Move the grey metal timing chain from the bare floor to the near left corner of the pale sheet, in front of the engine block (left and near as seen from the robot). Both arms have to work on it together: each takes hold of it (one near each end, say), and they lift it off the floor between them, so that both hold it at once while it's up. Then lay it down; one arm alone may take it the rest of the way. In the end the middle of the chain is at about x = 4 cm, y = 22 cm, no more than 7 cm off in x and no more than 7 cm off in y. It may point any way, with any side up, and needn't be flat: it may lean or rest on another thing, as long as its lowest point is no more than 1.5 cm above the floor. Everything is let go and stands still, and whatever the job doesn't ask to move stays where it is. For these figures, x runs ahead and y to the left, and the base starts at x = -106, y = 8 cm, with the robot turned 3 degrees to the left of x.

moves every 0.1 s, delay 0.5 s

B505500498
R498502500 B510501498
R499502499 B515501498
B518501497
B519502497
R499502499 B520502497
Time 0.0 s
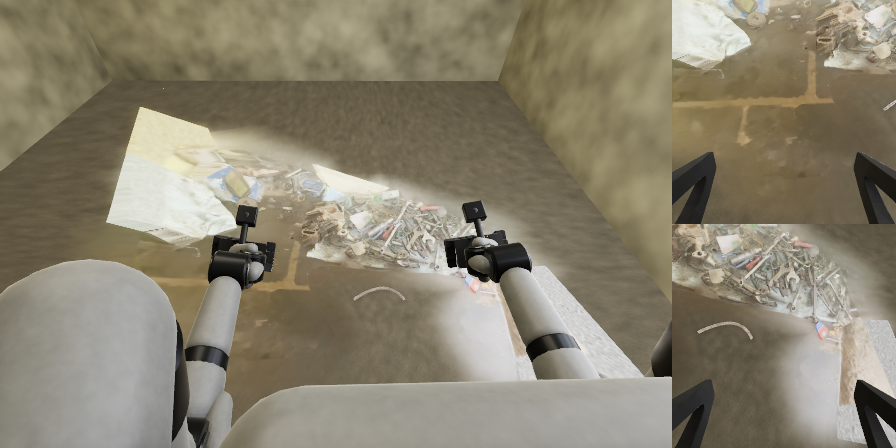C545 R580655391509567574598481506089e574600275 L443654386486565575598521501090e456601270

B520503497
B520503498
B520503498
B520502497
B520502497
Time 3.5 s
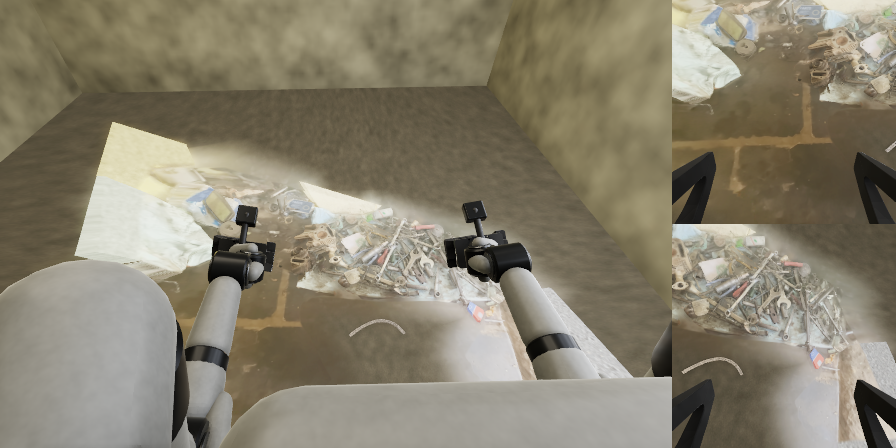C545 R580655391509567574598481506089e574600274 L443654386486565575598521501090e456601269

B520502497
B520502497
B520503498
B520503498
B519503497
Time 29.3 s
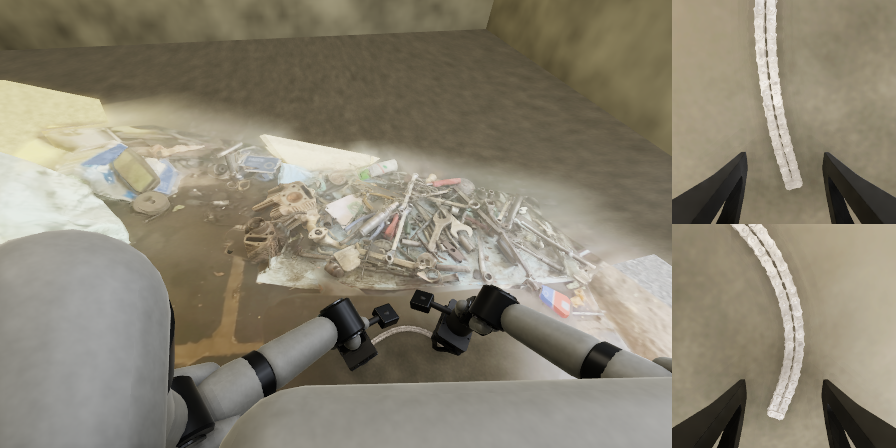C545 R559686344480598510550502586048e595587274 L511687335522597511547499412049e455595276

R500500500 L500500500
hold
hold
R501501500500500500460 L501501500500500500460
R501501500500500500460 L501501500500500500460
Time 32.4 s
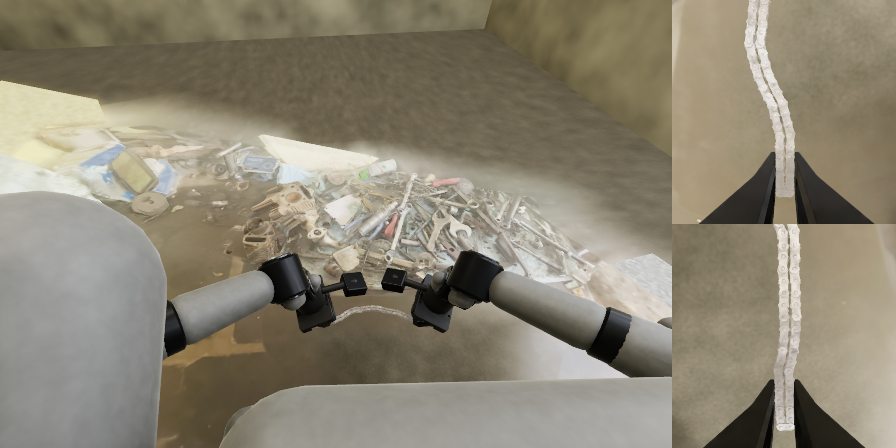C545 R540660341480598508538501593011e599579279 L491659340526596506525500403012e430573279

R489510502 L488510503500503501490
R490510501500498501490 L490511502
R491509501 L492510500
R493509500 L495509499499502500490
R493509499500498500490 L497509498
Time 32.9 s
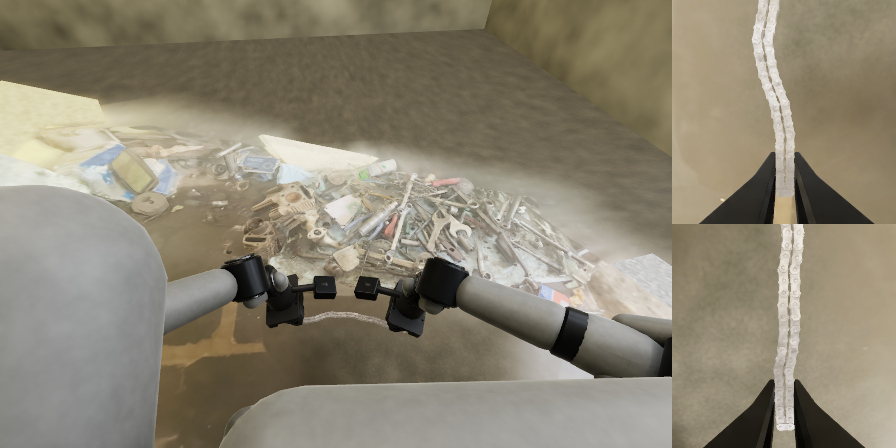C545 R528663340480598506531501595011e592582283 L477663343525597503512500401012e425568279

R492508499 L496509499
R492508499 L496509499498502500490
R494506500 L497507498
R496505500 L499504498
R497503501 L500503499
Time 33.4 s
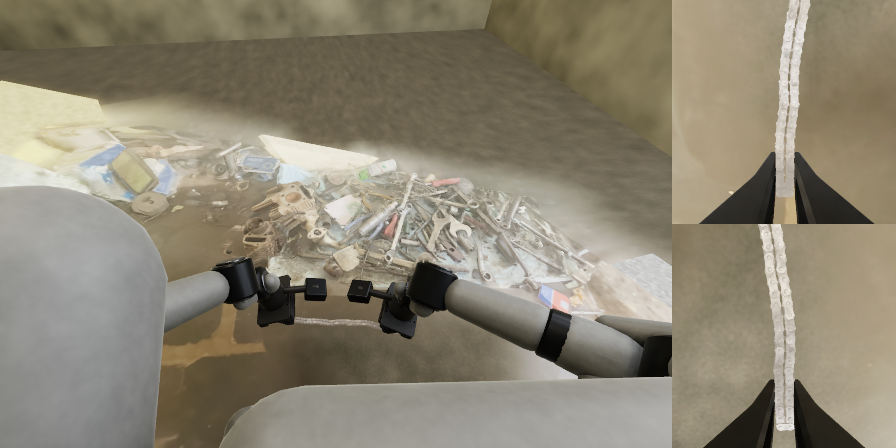C545 R525667341479598506529501596011e589584284 L472667344524597503509501400012e426568279

R497502501 L500503498
R498502501 L500503498
R498502501 L500502498
R498502500 L501502498
R499501500 L500502498
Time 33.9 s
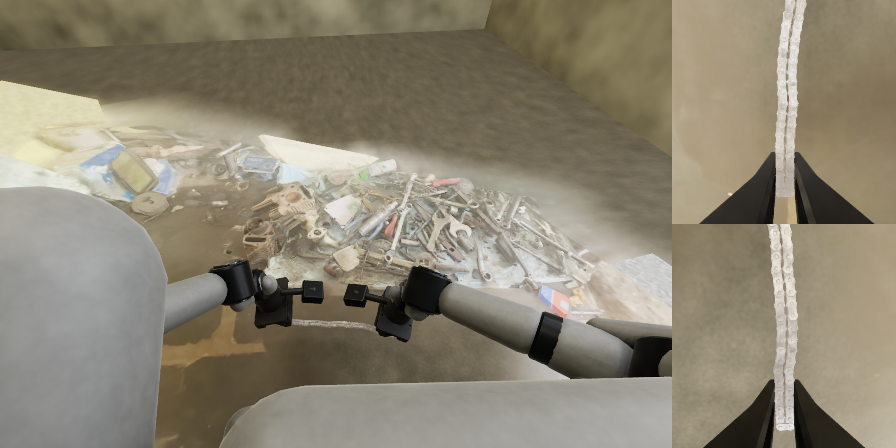C545 R524669340479598505528501596011e587585284 L471668345524597503508501400012e426569279

L500502499
L500502499
hold
B505502502
B510504502
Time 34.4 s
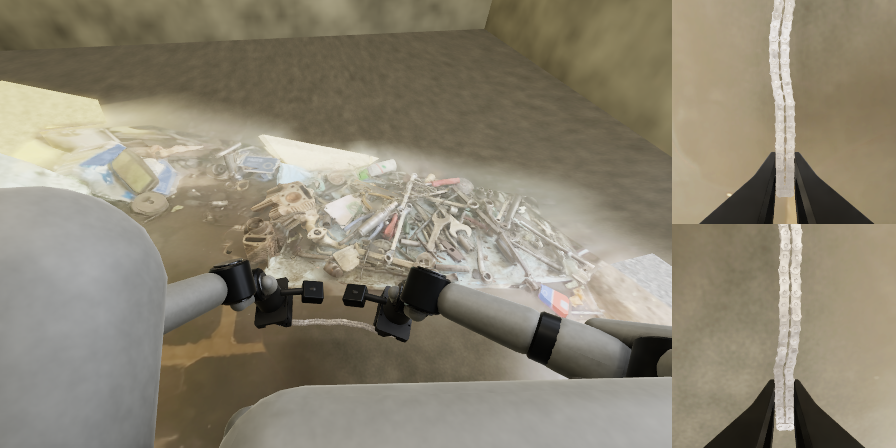C545 R523669340479598505528501596011e587585285 L471669345524597502508500400012e426569279

B514507503
B516509503
B517510503
B517510503
B517510504
B517511504
B517511503
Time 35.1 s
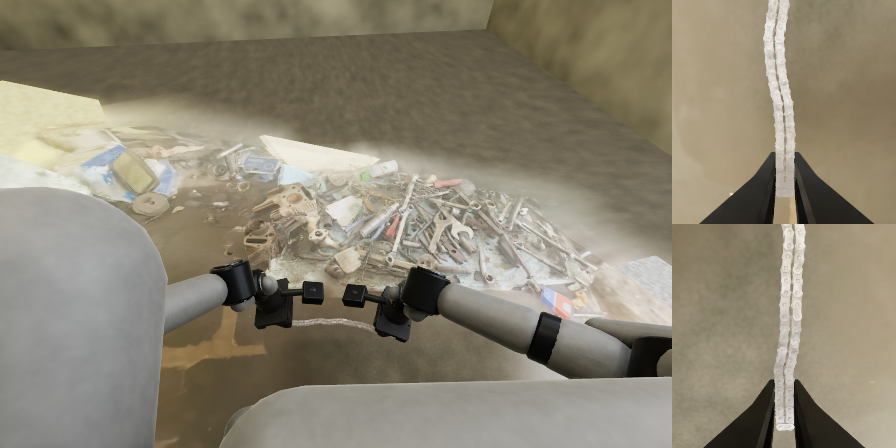C545 R523669340479598505528501596011e587585284 L471669344524597501508499400012e426569279

B517511503
B517511503
B517510503
B517510504
B517510503
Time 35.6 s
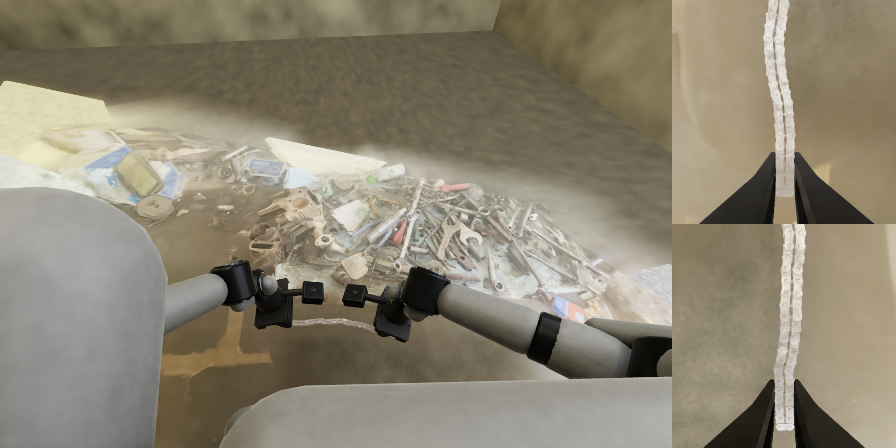C545 R523669340479598505528501596011e587585284 L471669344524597501508499400012e426569279

B517510503
B517511503
B517511503
B517511504
B517511504
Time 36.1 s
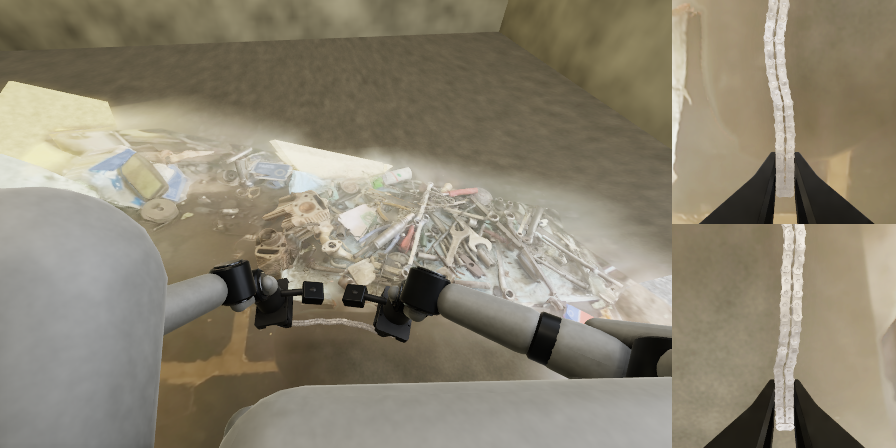C545 R523669340479598505528501596011e587585284 L471669344524597501508499400012e426569279

B517510503
B517510503
B517510503
B517511503
B517511504
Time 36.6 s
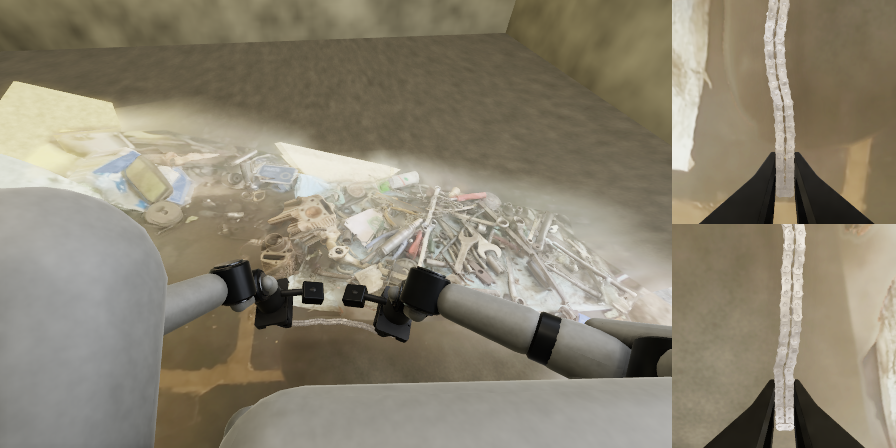C545 R523669340479598505528501596011e587585284 L471669344524597501508499400012e426569279

B517511504
B517511503
B517510503
B517510503
B517510503
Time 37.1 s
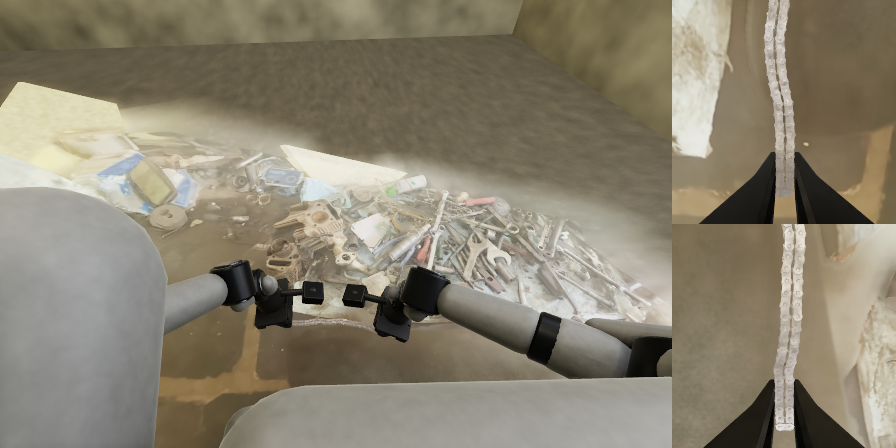C545 R523669340479598505528501596011e587585284 L471669344524597501508499400012e426569279

B517510503
B517511504
B517511504
B517511503
B517511503
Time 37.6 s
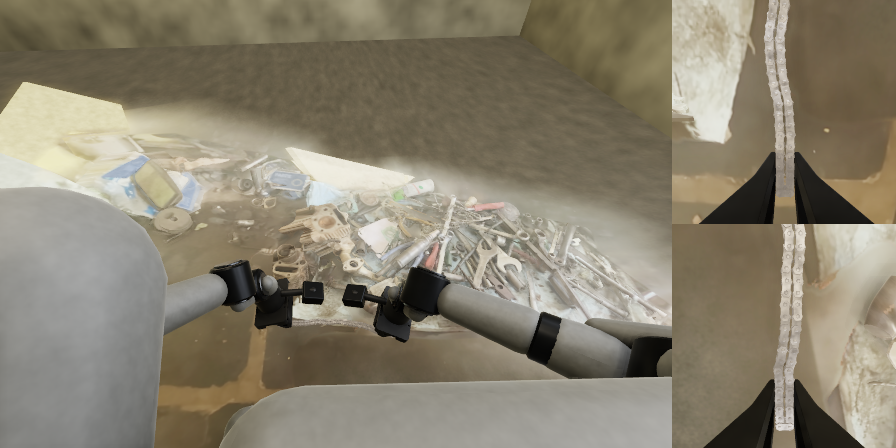C545 R523669340479598505528501596011e587585284 L471669344524597501508499400012e426569279

B517510503
B517510503
B517510503
B517511504
B517511504
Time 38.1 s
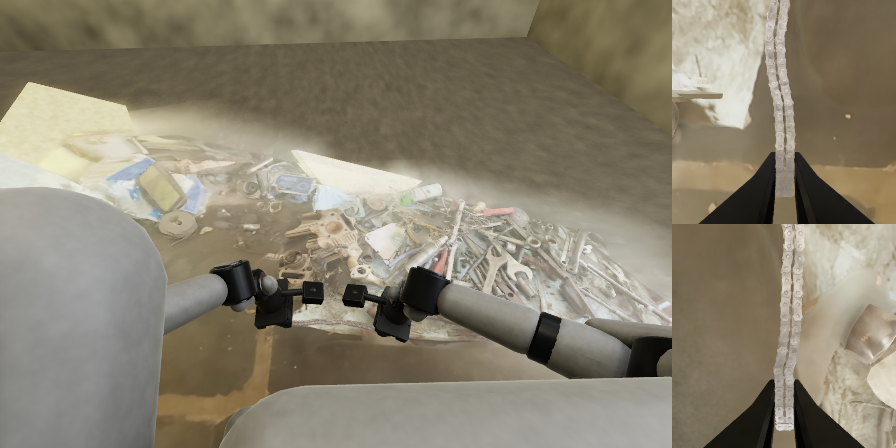C545 R523669340479598505528501596011e587585284 L471669344524597501508499400012e426569279

B517511503
B513508502
B509505501
B505503501
hold
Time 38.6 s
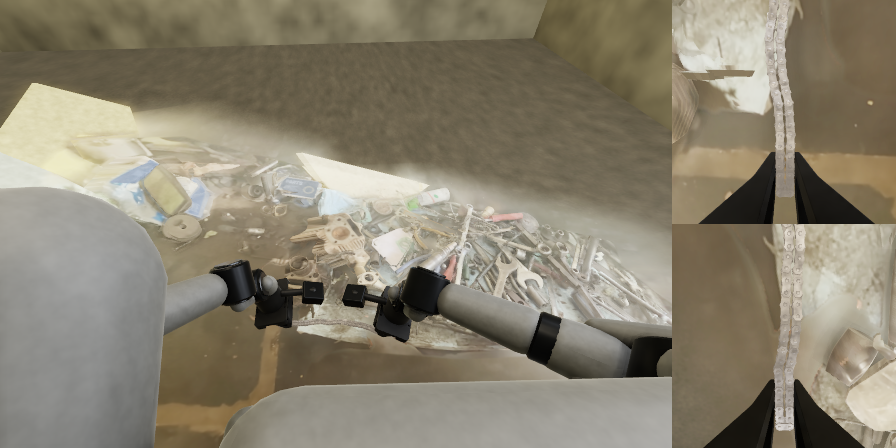C545 R523669340479598505528501596011e587585284 L471669344524597501508499400012e426569279

hold
hold
hold
R499505499 L500504500
R499507499 L500506499
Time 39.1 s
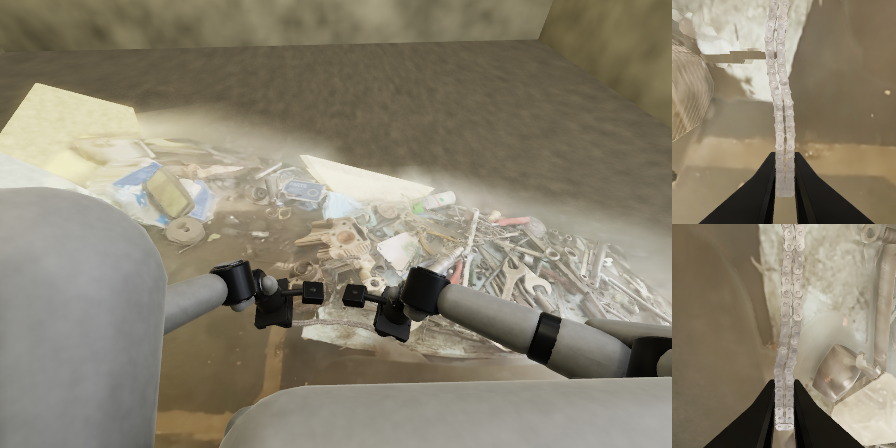C545 R523669340479598505528501596011e587585284 L471669344524597501508499400012e426569279

R499510498 L499508498
R498510497 L500509498
R498509498 L500510499
R498509498 L500509499
R498507499 L501506500
R498507498500499500490 L501507501
R498508499 L500508502
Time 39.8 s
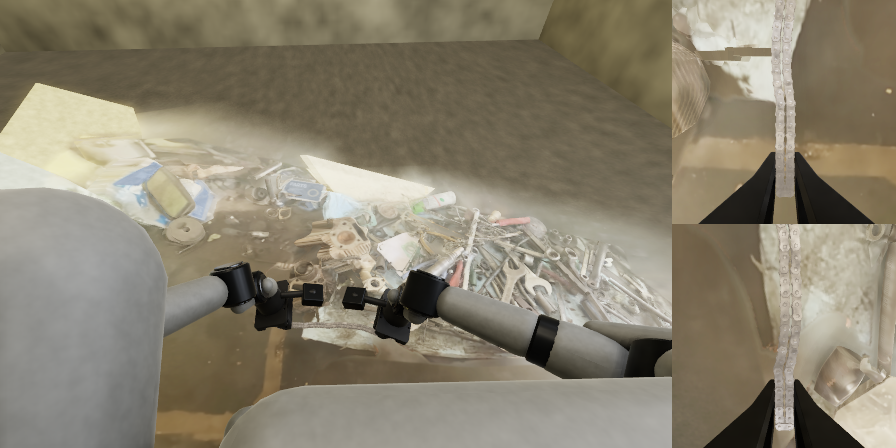C545 R523671340479598505528501596011e587586284 L471670344524597501508499400012e427570279

R498509499 L500510500
R498509499 L500510500
R498509499 L501509500
R498509499 L501509501502500499490
R498506499 L501506501
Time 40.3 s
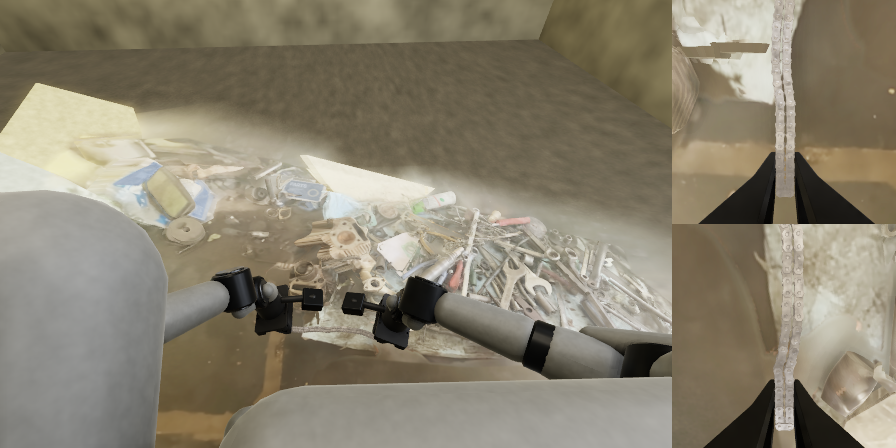C545 R523674339479598505527501596011e585587283 L471674343524597500507498400012e428572279

R499506500 L500507501
R499507502 L500508502
R499509501 L501509502
R499509501 L502510501
R499509501 L502509501
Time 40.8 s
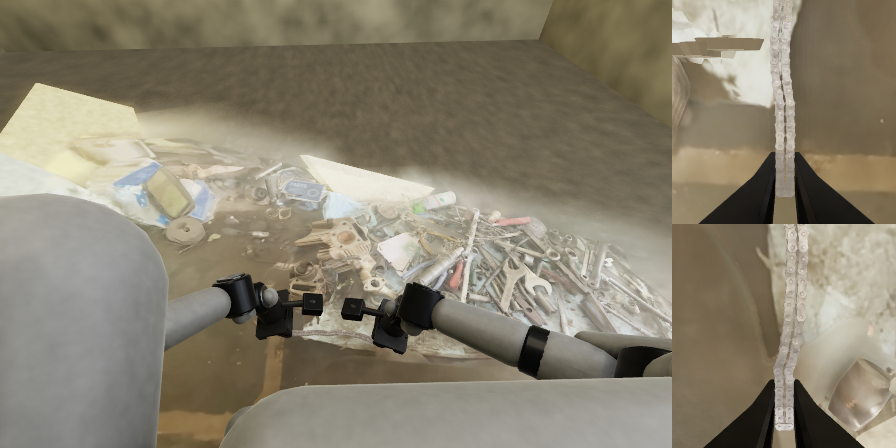C545 R523678338479598504526501597011e584588283 L471677342524597501507499400012e429573278

R499509501 L501509501
R499509501 L501509502
R498509501 L501510502
R499509501 L501509501
R498509501 L501509501
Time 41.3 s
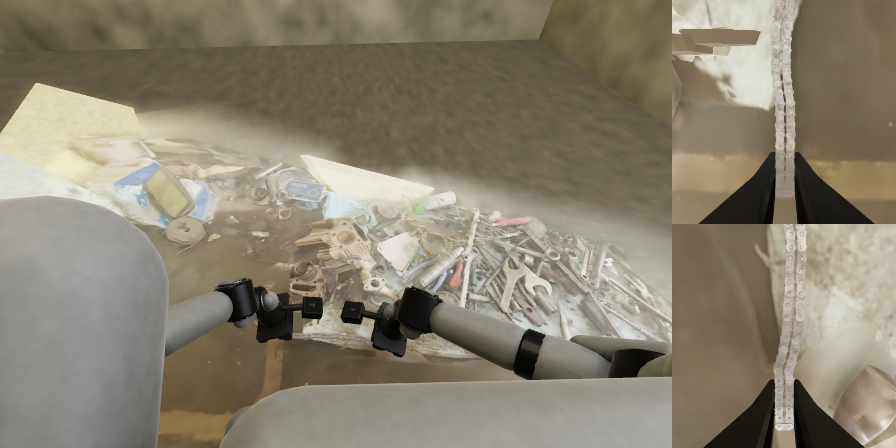C545 R523681338479598505526501597011e583589283 L471680342524597501507499400012e431575279

R499508501 L501509501
R499507501 L502508502
R499507501 L502507501
R499505500 L502505501
R498503500 L502503501
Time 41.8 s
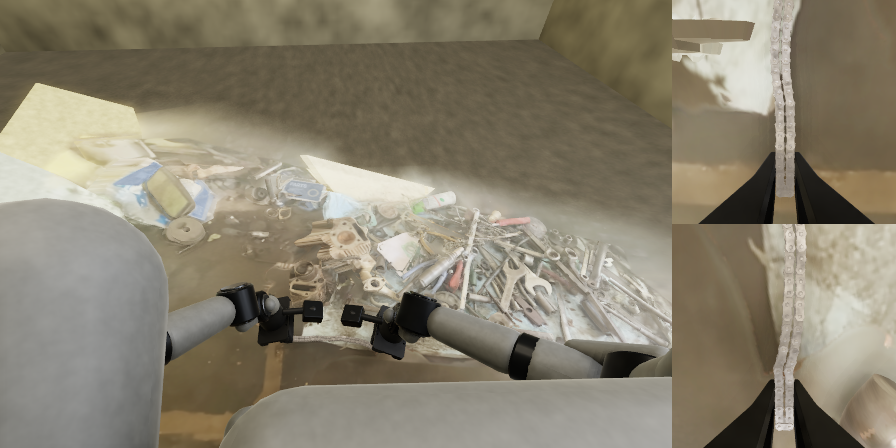C545 R523685338479598505526501597011e581590282 L470684342524597501507499400012e433578279

R499501501 L501502501
L500502502
L501502502
hold
hold
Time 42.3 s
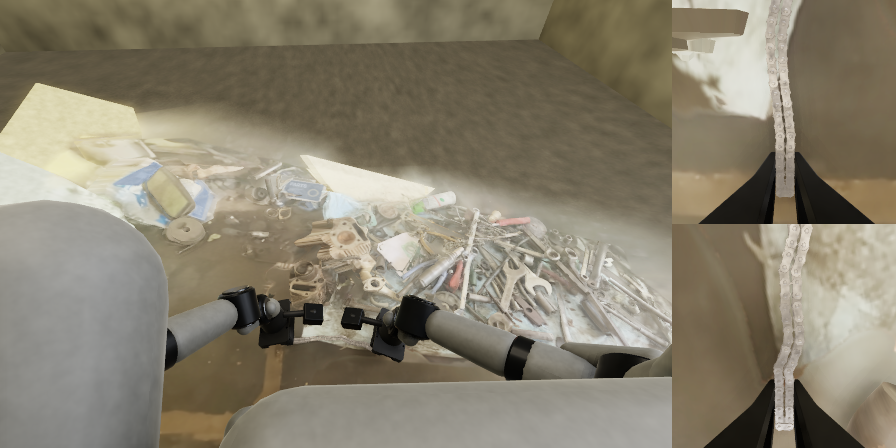C545 R523687338479598505526501596011e580591282 L471686342524597501507499400012e434579279

hold
hold
hold
hold
hold
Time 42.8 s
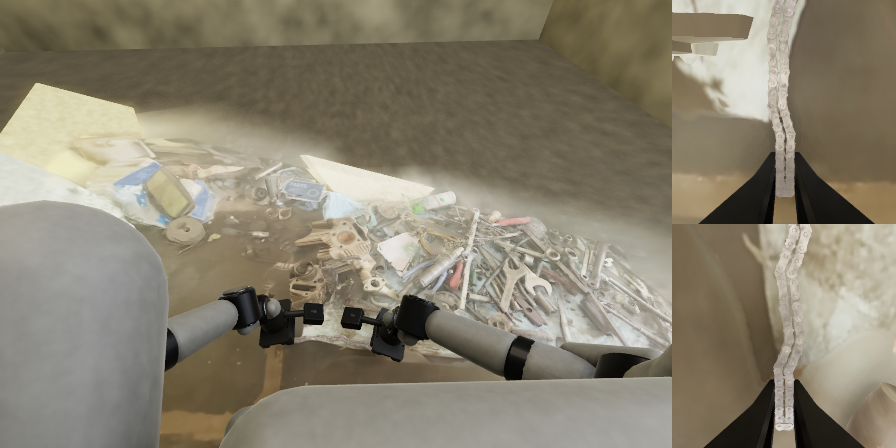C545 R522687338479598505527501596011e580591282 L471687343524597502507500400012e434579279

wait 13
R500501500500500500518 L499501500500500500518
R500501500500500500518 L499501500500500500518
R500501500500500500516 L499501500500500500516
hold
hold
hold
hold
R500493500 L500492500
R500484500 L500483499
R499471500 L500472498
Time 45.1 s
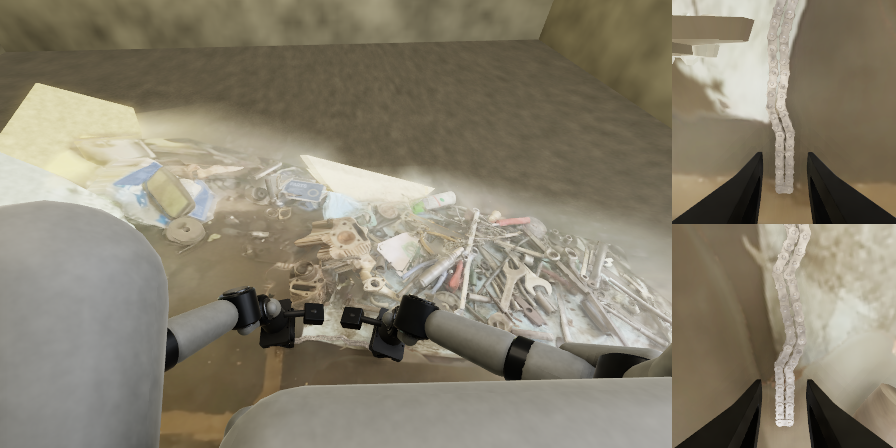C545 R522687338479598505527501596028e580591282 L471687343525597502507500400028e433578279

R501464498 L497465500
R502461496499499500533 L496460500499499501536
R503462495499499500533 L495461496499499501536
R503466493499499500540 L496466492499500501540
R502469490499499500532 L496470490498500501530
R502483491499500500521 L497483493498500500519
R502495495499500500507 L497494497499500500507
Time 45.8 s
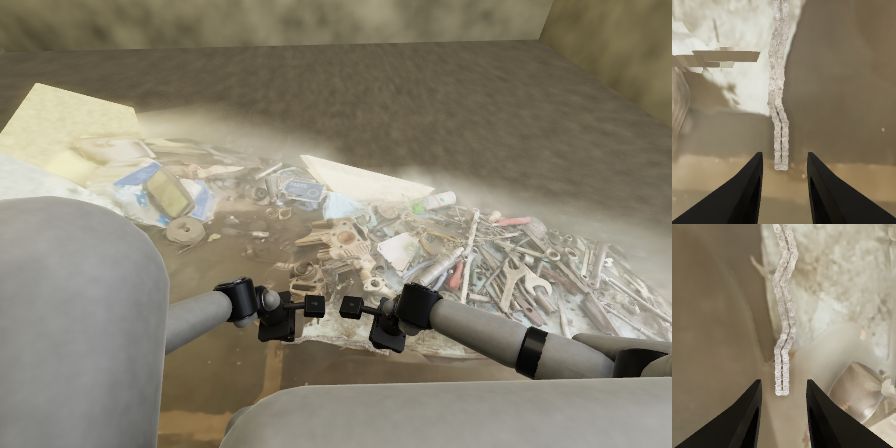C545 R522673339479598507527499596041e585587283 L472673342525597503508501400042e427572277

R502501497 L498500497
R501501497 L500501497
R501502497 L500501498
R501502497 L501501498
R501501498 L501501498
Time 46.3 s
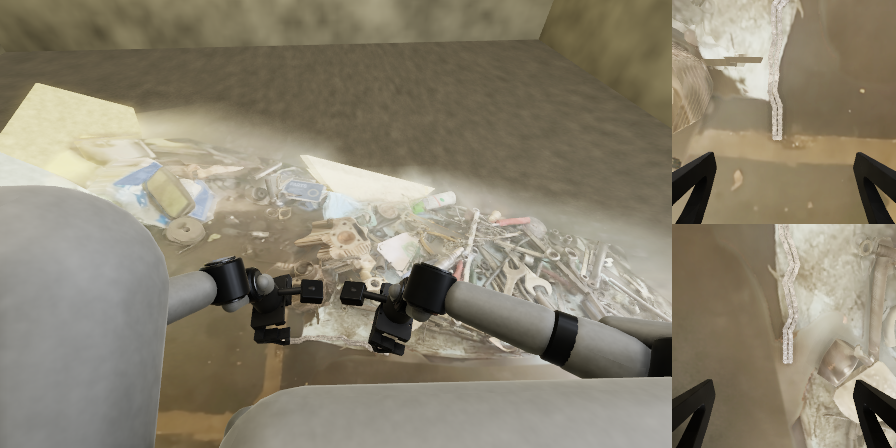C545 R522660337479597507527499596088e591583283 L471661341525597503507501400090e422563276

R501501498 L501501498
R500501498 L501501498
R499501498
hold
hold
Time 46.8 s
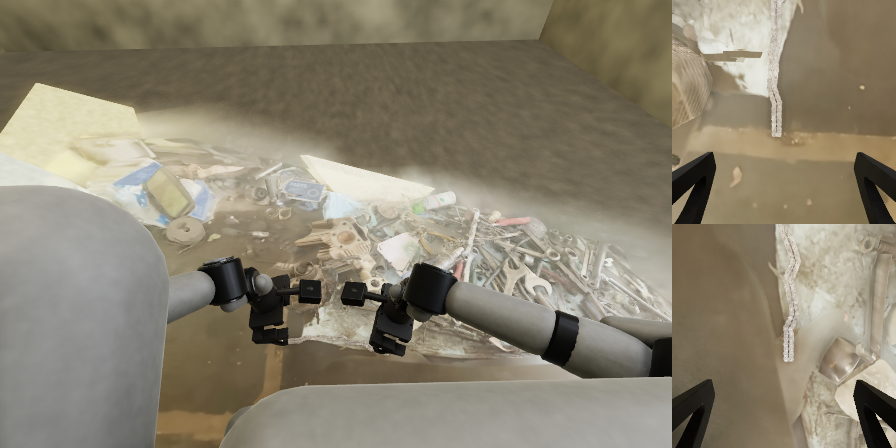C545 R523661337479597507527499596088e591583283 L471661340525597503508501400090e421563276

hold
hold
hold
hold
hold
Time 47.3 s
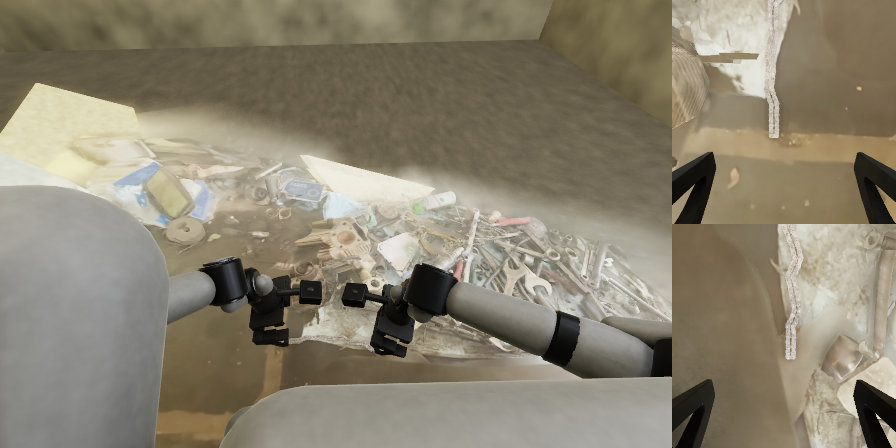C545 R523661336479598506527500596088e591583283 L471661340525597502508500400090e421563276

hold
hold
hold
hold
hold
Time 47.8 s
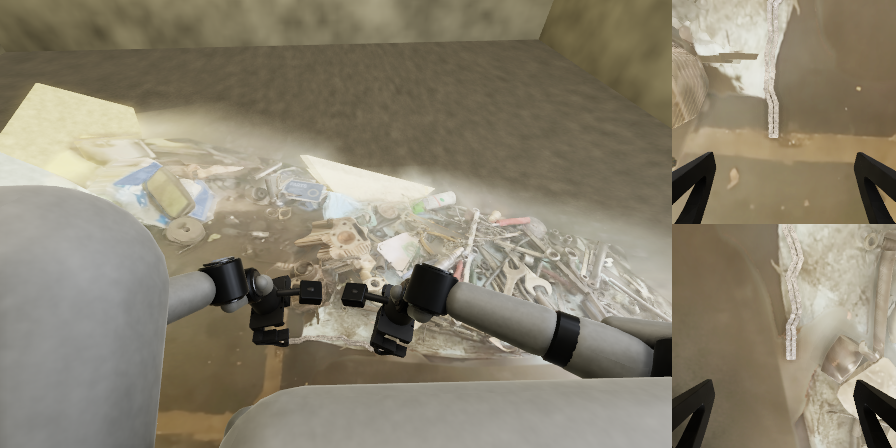C545 R523661336479598506527500596088e591583283 L471661340525597502508500400090e421563276

hold
hold
hold
hold
hold
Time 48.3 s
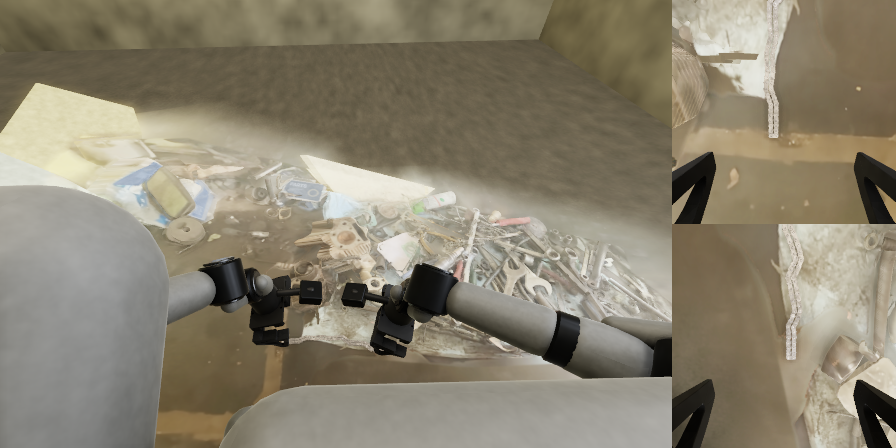C545 R523661336479598506527500596088e591583283 L471661340525597502508500400090e421563276

done
